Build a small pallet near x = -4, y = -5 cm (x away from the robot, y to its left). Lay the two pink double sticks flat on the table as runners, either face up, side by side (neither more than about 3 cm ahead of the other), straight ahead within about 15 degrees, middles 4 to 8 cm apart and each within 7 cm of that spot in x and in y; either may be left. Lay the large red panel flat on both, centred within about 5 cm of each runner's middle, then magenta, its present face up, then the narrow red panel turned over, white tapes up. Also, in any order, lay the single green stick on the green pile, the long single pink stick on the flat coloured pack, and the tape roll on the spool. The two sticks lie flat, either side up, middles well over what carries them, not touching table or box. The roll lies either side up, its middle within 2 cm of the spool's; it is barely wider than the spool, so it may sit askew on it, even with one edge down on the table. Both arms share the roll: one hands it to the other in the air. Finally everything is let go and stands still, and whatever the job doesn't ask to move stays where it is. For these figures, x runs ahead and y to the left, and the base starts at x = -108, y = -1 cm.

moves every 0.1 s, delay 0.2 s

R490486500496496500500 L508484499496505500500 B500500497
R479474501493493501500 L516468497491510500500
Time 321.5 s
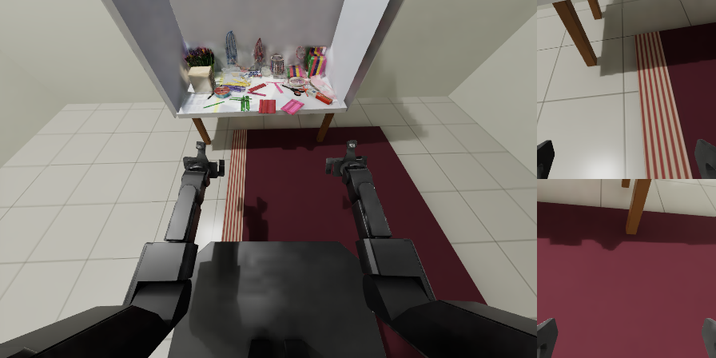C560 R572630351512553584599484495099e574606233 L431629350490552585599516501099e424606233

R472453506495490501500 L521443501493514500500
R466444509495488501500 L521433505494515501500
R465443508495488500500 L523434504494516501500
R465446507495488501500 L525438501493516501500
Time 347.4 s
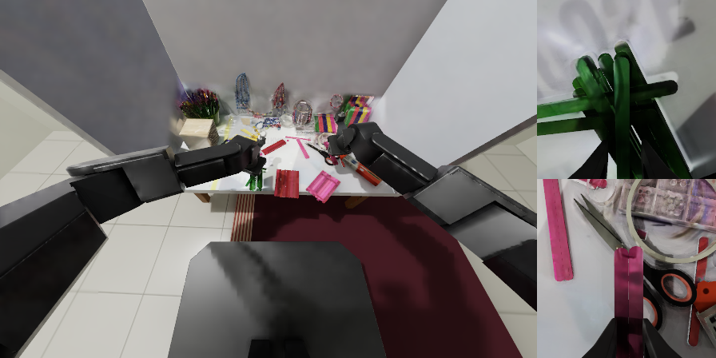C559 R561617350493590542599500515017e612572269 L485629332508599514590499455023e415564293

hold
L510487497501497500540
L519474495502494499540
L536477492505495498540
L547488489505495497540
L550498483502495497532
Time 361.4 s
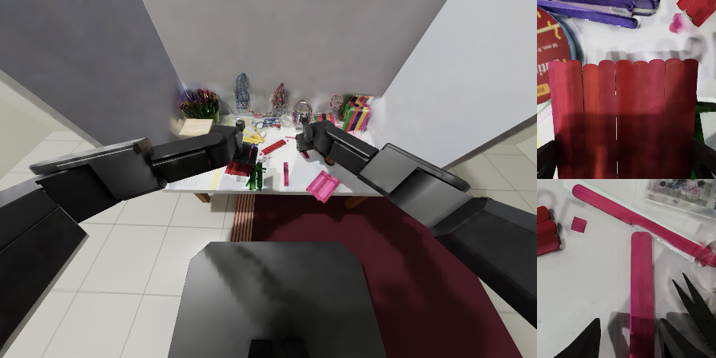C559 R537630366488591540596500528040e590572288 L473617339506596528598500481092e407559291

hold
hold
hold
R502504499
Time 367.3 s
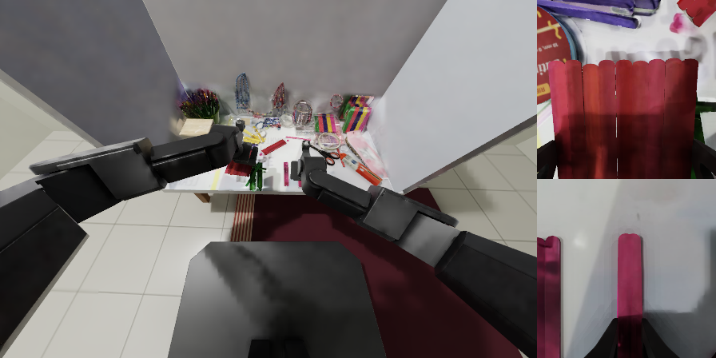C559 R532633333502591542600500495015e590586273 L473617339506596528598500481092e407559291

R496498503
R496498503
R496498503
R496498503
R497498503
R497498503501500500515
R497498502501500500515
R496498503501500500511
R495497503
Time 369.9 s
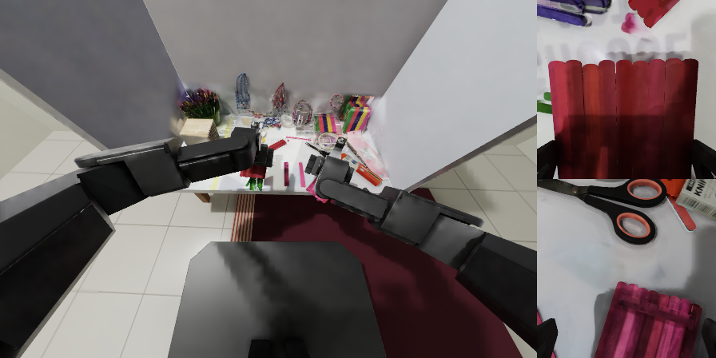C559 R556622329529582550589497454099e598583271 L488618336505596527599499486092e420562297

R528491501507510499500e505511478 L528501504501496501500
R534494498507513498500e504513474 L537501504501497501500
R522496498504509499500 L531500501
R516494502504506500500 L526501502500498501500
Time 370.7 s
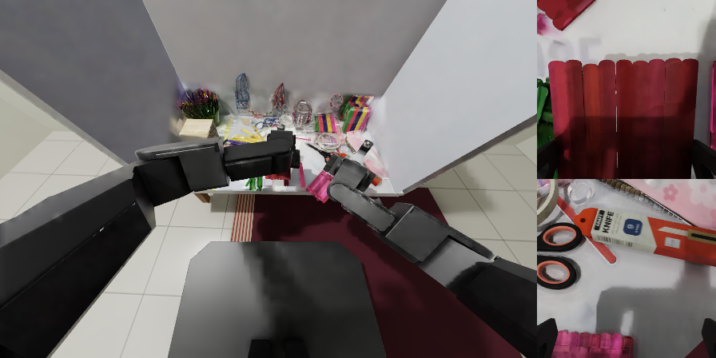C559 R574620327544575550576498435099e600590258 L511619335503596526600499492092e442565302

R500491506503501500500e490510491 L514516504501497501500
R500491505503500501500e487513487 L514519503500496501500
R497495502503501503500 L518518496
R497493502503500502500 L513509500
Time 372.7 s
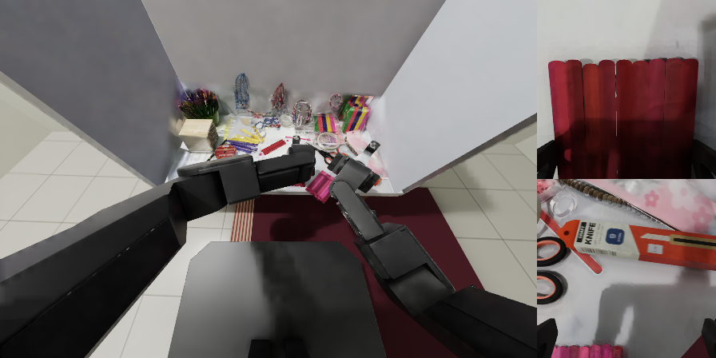C559 R576619326546574549573500432099e586602243 L524632335502596527600500494092e458574297

hold
hold
hold
hold
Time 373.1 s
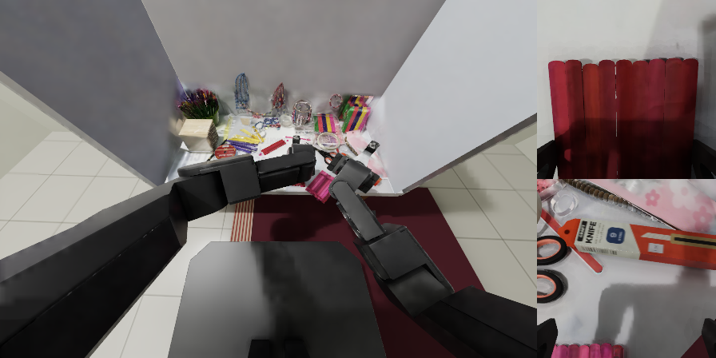C559 R576619326546574549573500432099e586602243 L524632335502596527600500495092e458574297

L501500500500500500514
L500500500500500500509
L500500500500500500506
hold
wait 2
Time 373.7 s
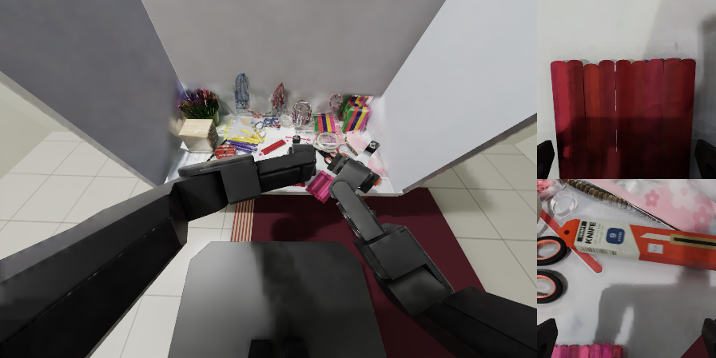C559 R576619326546574549573500432099e586603243 L524632335502596527600500495099e458574297

L498488502501504499500
L496476505502507499500
L491472516505513498495
Re491505494 L483477526508517497495
Re488506492 L477488525506516497492
R498502499 L476493524504516497492
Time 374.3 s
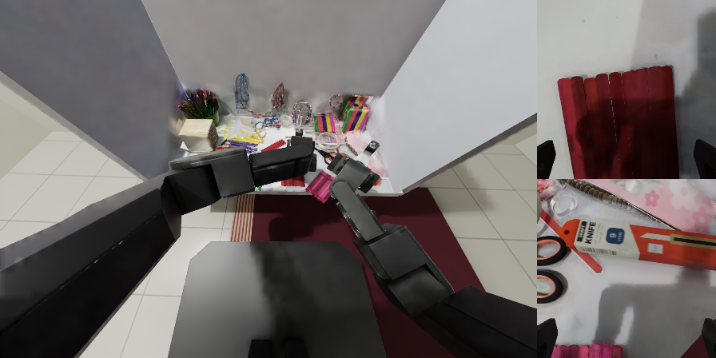C559 R576619326546574549573499432099e586603243 L524625338508595530598498481096e453570300

L479492526505516497492
L478491529506515497492
R501499501 L476495529505514498492
Re489505493 L473498531505514499492
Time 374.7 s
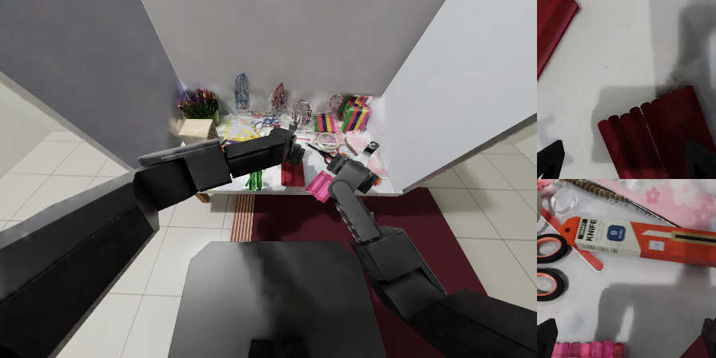C559 R575619326546574549573500432099e582604241 L517623347521592533589495456083e440567301

R487502498e475509491 L471498532505513499492
R470507492 L469498533505512499492e480487501
R460511491 L473501529504511499492e486489501
R465511493 L476504525503507499492
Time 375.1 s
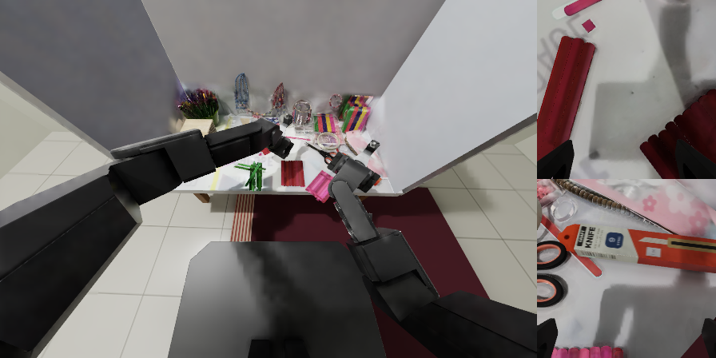C559 R574618326548573549572500431099e578606240 L511622356533589532575496434070e431562302

R473512494e467507488 L480504521503505500492
R478511495e469506487 L483502517503504501495
R484515493 L486505512502504501500
R494514497 L489508508502505501500
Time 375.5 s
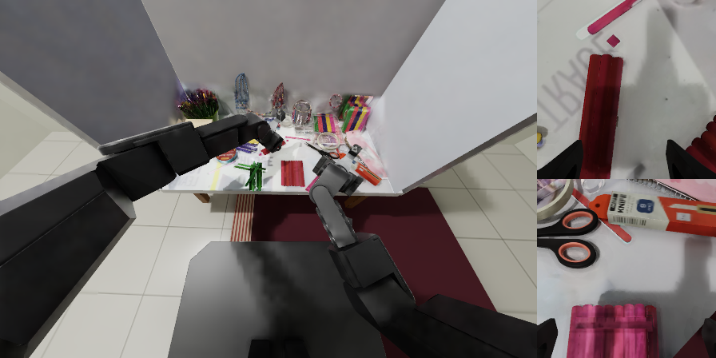C559 R562621324546573551573501432099e567608238 L506623364540586531566497425057e428559302

R497514497 L489511506501504501500
R495513497 L491509505501503501500
R494512497 L492506506501503501500
R491512498 L493505505502503501500
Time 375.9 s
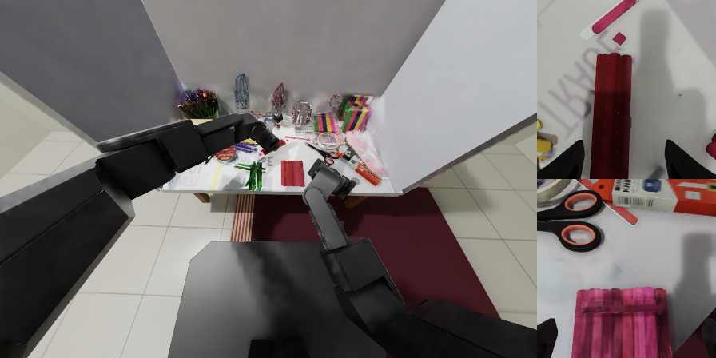C559 R559624323547573550572501431099e562609236 L504626366543585530560497420056e428558303

R490513498 L493505506502503501500
R491512498498498501500 L496504504501503501500
R493509497 L496502504
R495505498e503500500 L499499503
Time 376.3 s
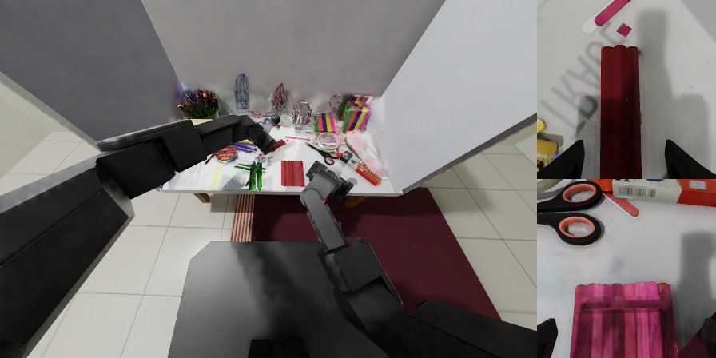C559 R558626323547573550572501431099e561610235 L502628367545584529557498418056e429558303

R495504499e503500501 L501498502
R496503501499497499500 L501498501
R500503501 L501498502
R501502500 L501498501
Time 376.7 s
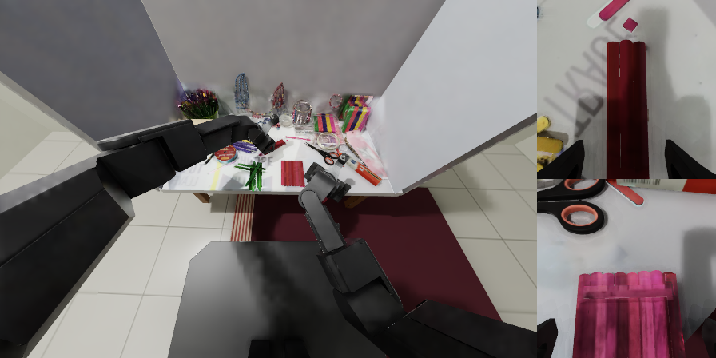C559 R556627322545574550572502431099e561610235 L501629368545585529557499418056e429557303

L501498501
hold
hold
hold
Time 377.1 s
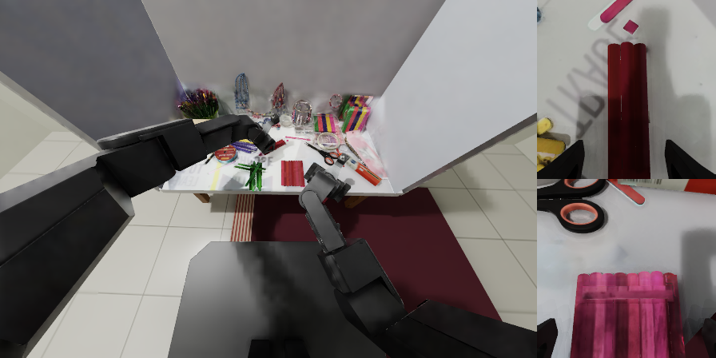C559 R557628322545574550573501432099e562610235 L501629368544585530556499417056e429557304

hold
R500504500 L501503499
R499507500 L500507499
R499509499 L500510498
R499508499 L498512497499498500500
R499508498e506499503 L497513497
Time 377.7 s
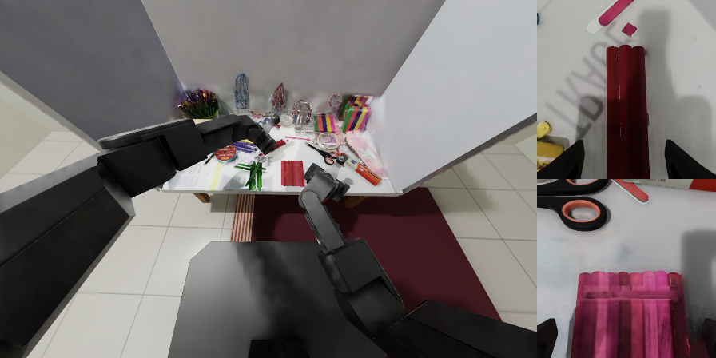C559 R556629323545574550574501432099e562610235 L502629368545584530556500417056e430557304

R499508498e506499503 L497515495
R501505501 L497514495
R501503501 L498510495
R501503500 L498508496
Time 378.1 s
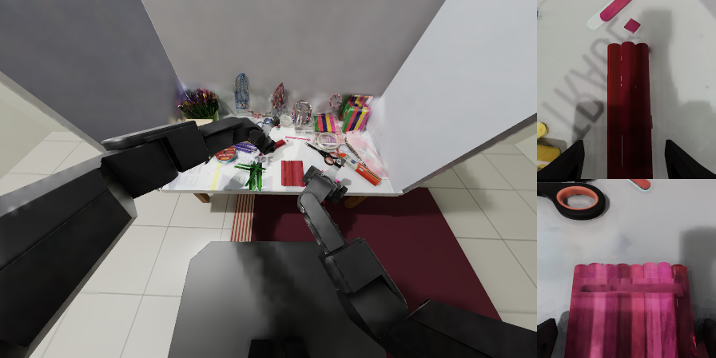C559 R556632323545574550574501433099e563609236 L502631368545584531557500418056e430558303

R501503500 L498506496499499500495
R501503500 L498506496499499500495
R501503499 L499506496499500500492
R501503500 L498506496499500500492
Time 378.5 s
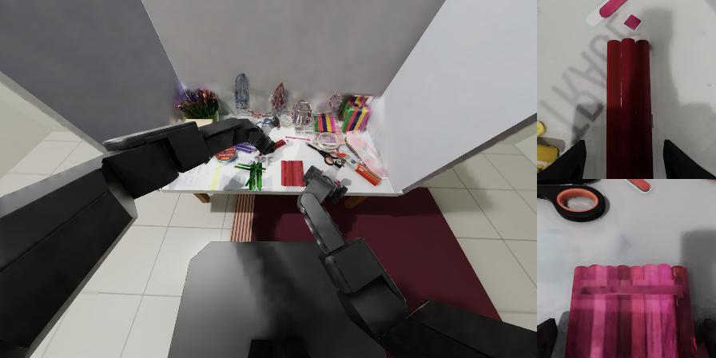C559 R556632323545573551574501432099e563609236 L501632368544584531557500418053e431558303

R501503500 L498505497499500500492
R501503500 L498503498499500500492
R501503499 L499503498499500500492
R501503499 L499503498499500500492
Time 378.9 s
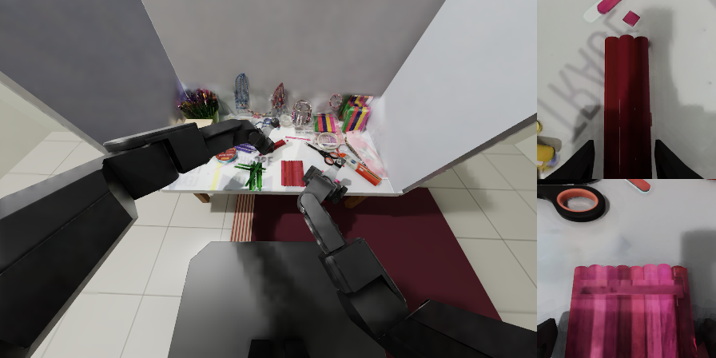C559 R556632323545573551574501432099e563609236 L501633368545584531557500418040e431559303

R501503499 L499503498499500500492
R501503500 L499503498499500501492
R501503500 L499503498499500501492
R501503500 L500503498499500500495
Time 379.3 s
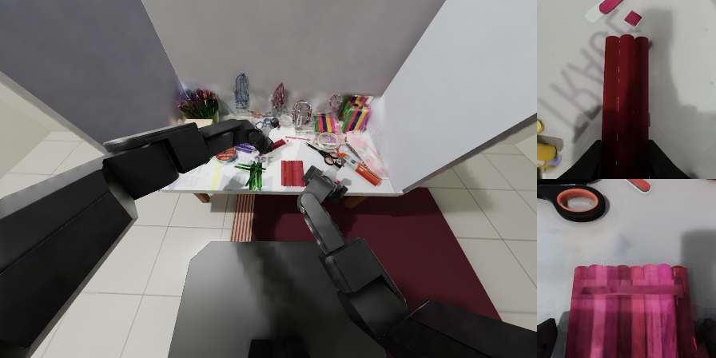C559 R556632323545573551574501432099e563609236 L501633368545584531557500418031e431559303

R500503500 L500503498499500500495
R501503499 L499503498499500501506
R501503499 L499503498
R501503500 L500503498
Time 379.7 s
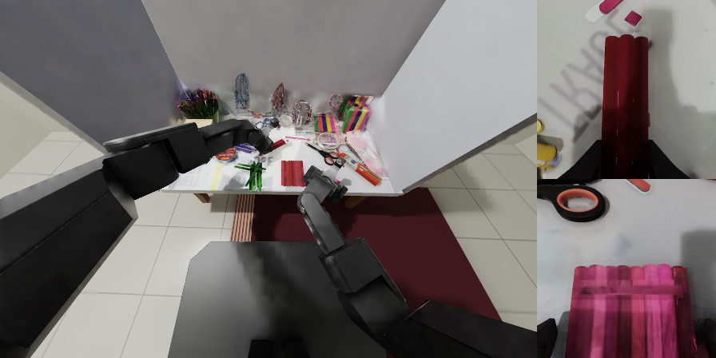C559 R556632323545573551574501432099e563609236 L501633368545584531557500418031e431559303

R501503500 L500503498
R501503499 L500503498
R501503499 L500503498
R501503500 L499503498
R501503500 L499503498
R501503500499500500495 L500503498
R501503500498500500495 L500503498
R500503500498500500492 L500503498
R500503500499500500492 L500503498
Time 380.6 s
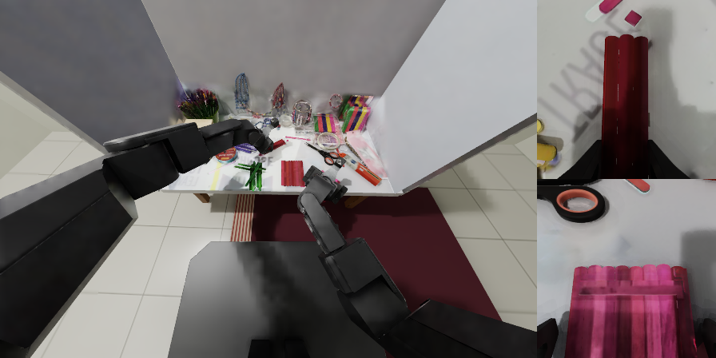C559 R556632323545573551574501432097e564609236 L501633368545584531557500418031e431559303

R499503500499500500492 L500503498
R499503500499500500492 L500503498
R499503500499500500492 L500503498
R498503499499500500492 L500503498
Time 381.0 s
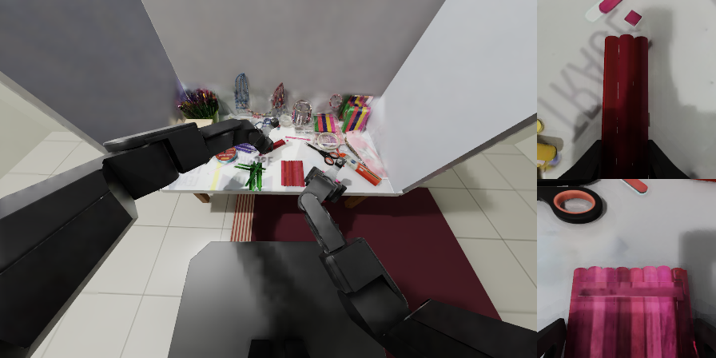C559 R557632323546573550573501432086e564609236 L501633368544584531557500418031e431559303

R498503499499500500495 L500502498
R499503499499500500495 L500503498
R498492500499497500506 L500491498499499498500
R497481501499495500500 L500479498498499497500
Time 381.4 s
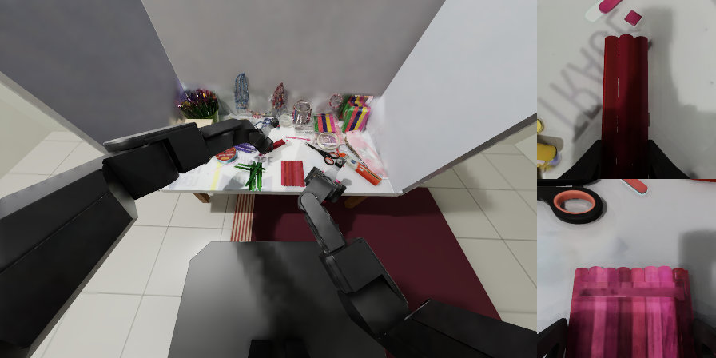C559 R557632323546573551573501432084e564609236 L501633368544584531557500418031e430559303

R488473507501489500500 L504474498496497490500
R480468514504485501500 L503471503496494483500
R472472519505483501500 L501474504495493482500
R469478522505483501500 L501477501494493483500
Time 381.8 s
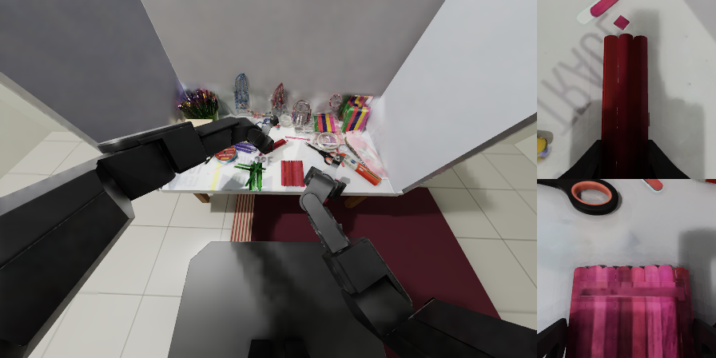C559 R553629323540576551581497441084e566609237 L502628366550583527559490420031e428559302

R468485521503482500500 L503476501495493483500
R468488520503482500500 L504474501495493482500
R470490521504483500500e498497513 L503475500495493482500
R469492520503483500500e496497513 L503475500495493482500
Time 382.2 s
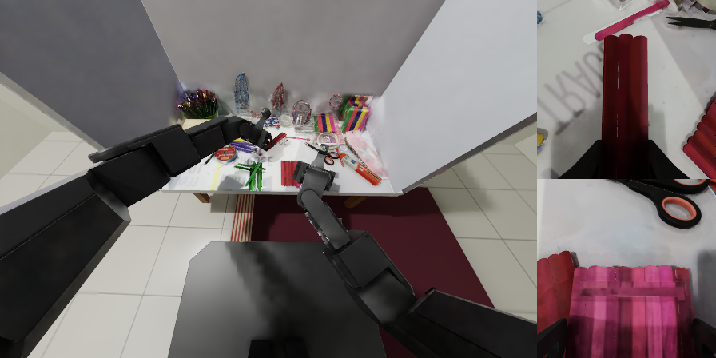C559 R541625330525576560593499463084e569607242 L503622365565572524562468428031e423562299

R470500518501484501500 L503475499495493482500
R468502519502484501500 L504475500495493483500e493515486
R479509513502490500500 L504475499495493483500e494516486
R490516507501496500500 L506474499494493481500
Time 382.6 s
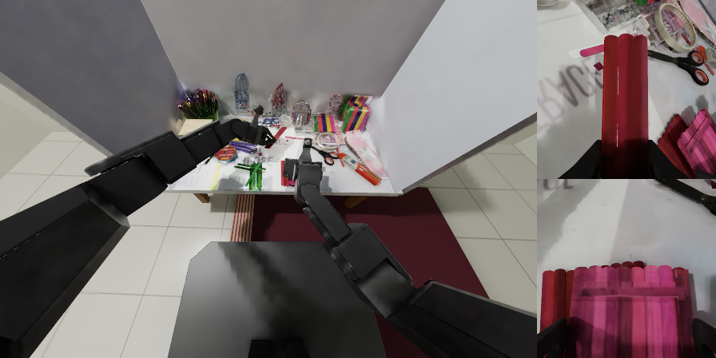C559 R529626337508575566599500488084e569606247 L504616364578557524558447439031e420566295

R496512503 L507474498495494482500
R497503501 L505474499495493483500
R496496501 L505475497495493483500
R496496501 L505475496495493482500
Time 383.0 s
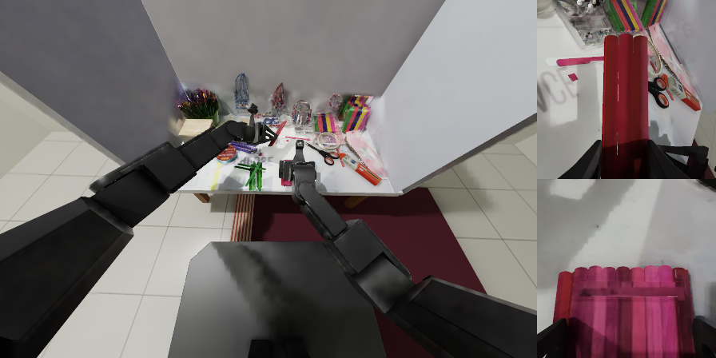C559 R526631340504574567600499495084e569606249 L506609362587540527548427451031e418572289

R496496501 L505474497495493482500
R497496501 L505474497495493483500
R498497501 L506474497495493483500
R500498501 L507473496495493482500
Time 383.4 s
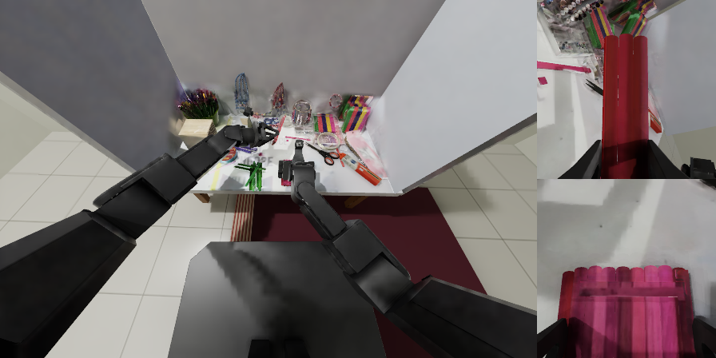C559 R525630340504575567600500495084e568606249 L508604360592523533534413464031e418578284

R500498501 L508475496496494483500e508518484
L509476495497496485500e510516487
L507477498497496487500
L503482501500498493500
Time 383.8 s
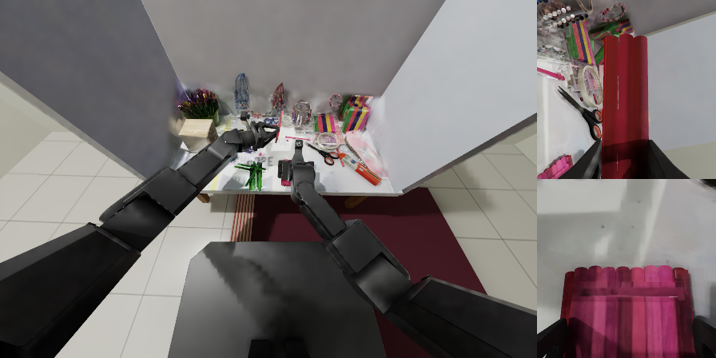C559 R525630340503574567600500495084e568606249 L509598358591507541518405476031e418584278

L502482501500498494500
L503482500499497492500
L504481498499497490500
L505482498498497490500
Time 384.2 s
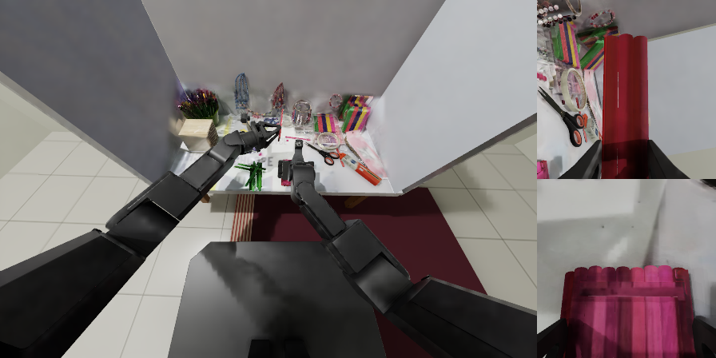C559 R525630340503574567600500495084e568606249 L510595358590500544509402480031e420587275

L504483500499497493500
L502485501501499496500e507506495
L501487502502500497500e505504497
L500488503502499498500
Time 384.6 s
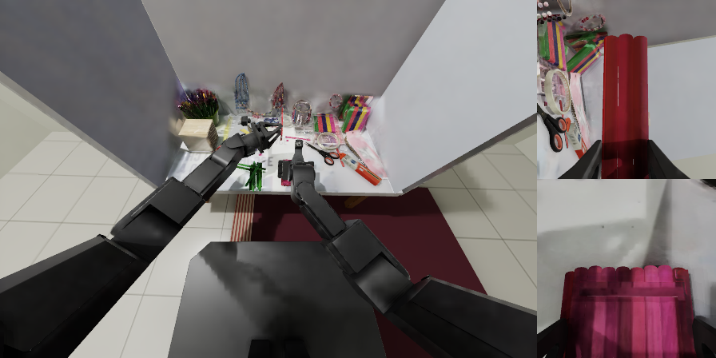C559 R525630340503574567600500495084e568606249 L511594356588494547501401484031e421590273

L500491502
L500491502
L500492502
L499494502
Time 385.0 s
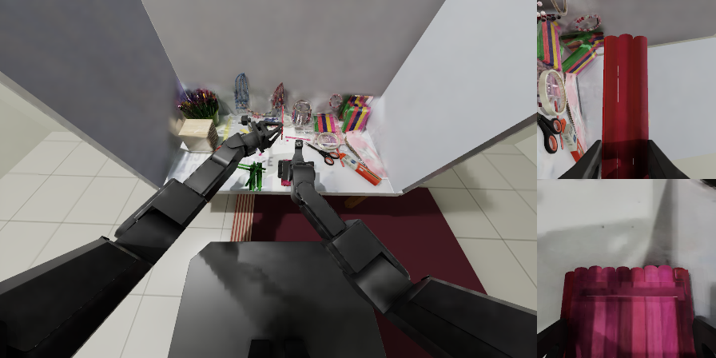C559 R525630340503574567600500495084e568606249 L511592356588492547500401484031e423591272

L499495502
L499496502
L499497502
L499498501
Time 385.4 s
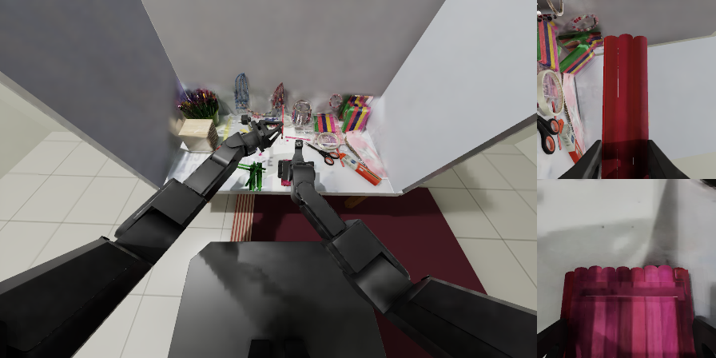C559 R525630340503574567600500495084e568606249 L511591356588491547499401483031e423591272

hold
hold
hold
R500500500500500500517
R499500500500500500517
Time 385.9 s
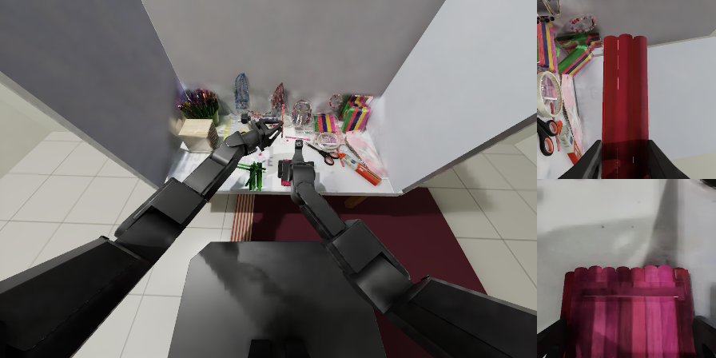C559 R525630340504574567600500495084e568606249 L511590357588491547499401483031e423591272

R500500500500500500511
hold
hold
hold
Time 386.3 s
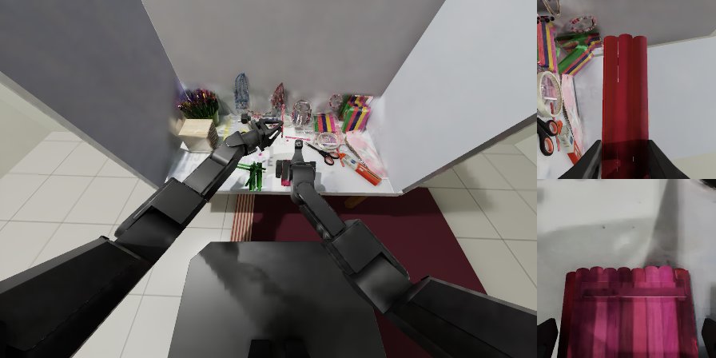C559 R525630340503574567600500495099e568606249 L511590357588491547499401483031e423591272

R500487501500500503500
R501474501500499506500
R502466507501497512500
R505467511502496517500
R513474512501497517495
R512476511500497517495
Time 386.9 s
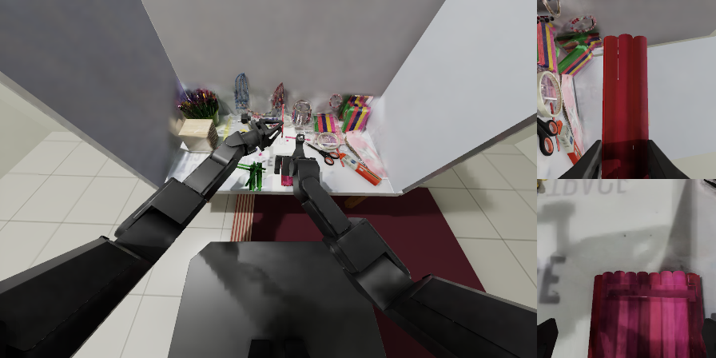C559 R522623340491575565599513499099e569605249 L511590357588491547499401483031e423591272

R511475513501497517492
R511475515501496518492
R513478514500497517492
R515479515500498516492
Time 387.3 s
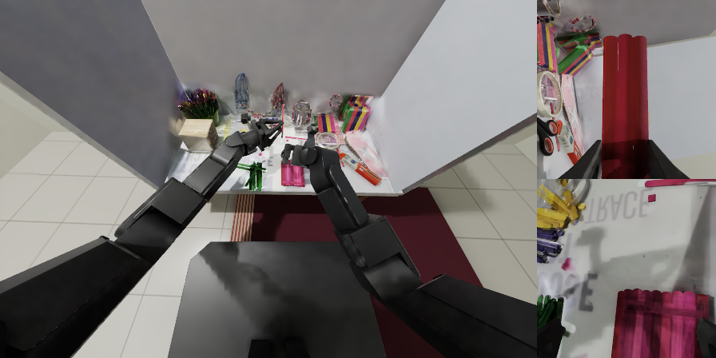C559 R522615343466571562592539506090e574604250 L511590357588491547499401483031e423591272

R513481515500497517492
R514483515499497517492
R515487516497497517492
R514487516498497517492
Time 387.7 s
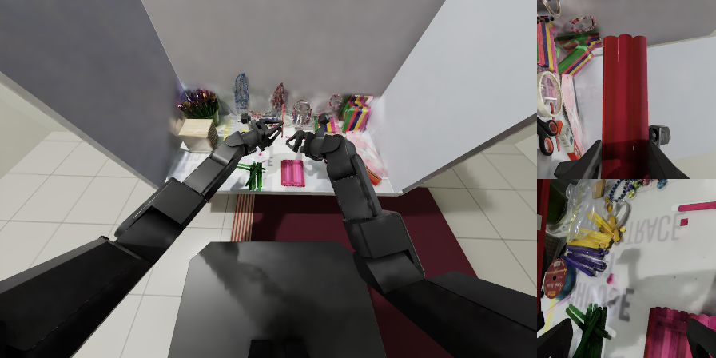C559 R523605348444558559577562513077e576603251 L511590357588491547499401483031e423591272

R512487516498497516492
R511488515497497517492
R507487516497496517492
R506487517497497517494
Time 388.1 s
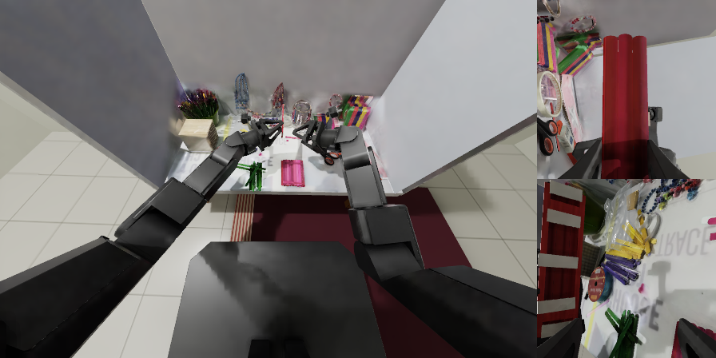C559 R525598352427542554558579517064e577602254 L511590357588491547499401483031e423591272

R498488517497496519500
R494489516498496519500
R492495514497496517500
R491498511497497515500
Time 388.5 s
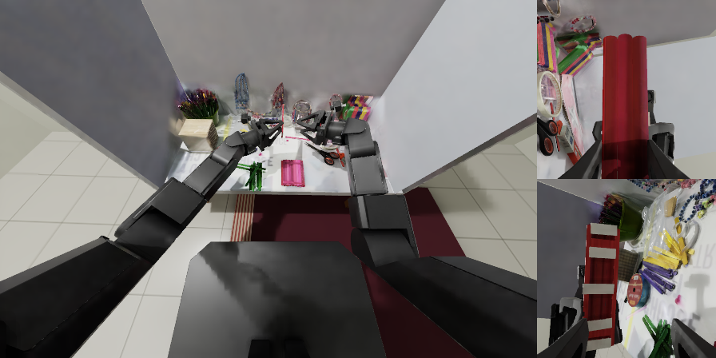C559 R525591358415523547535592520056e575601259 L511590357588491547499401483031e423591272

R492500509497498512500
R496501505498499507500
R497501505498499506500
R497499505499498507500
